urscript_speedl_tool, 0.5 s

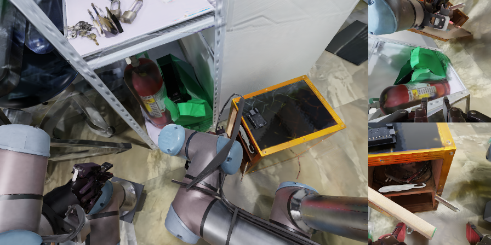R 59 687 174, 47 88 7, 16 0 -99, 88. L -270 474 89, 26 71 66, -21 71 -68, 26. Camera 1061, -12 90 42, 99 13 0

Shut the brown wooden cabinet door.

speedl(in_tool([0.046, 0.021, 0.025, 0.02, 0.00, -0.04]), a=5) # right
rq_move(0) # right
speedl(in_tool([0.000, 0.000, 0.000, 0.00, 0.00, 0.00]), a=5) # left
rq_move(182) # left
